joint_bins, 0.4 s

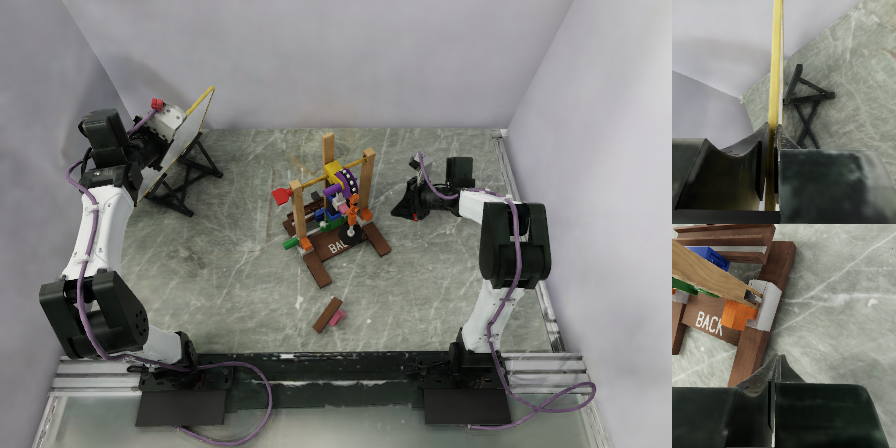R joints -1 109 61 -6 -52 -18, 400 -185 65, 38 78 -50, 68 -60 -42, 0. L joints 12 84 73 -14 23 43, 448 360 279, 90 -20 -38, -38 -78 -49, 6. Camera -180 -11 963, 51 -2 -86, -1 -100 1

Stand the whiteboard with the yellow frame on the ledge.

128 128 128 128 128 128 0 127 126 136 115 129 128 0
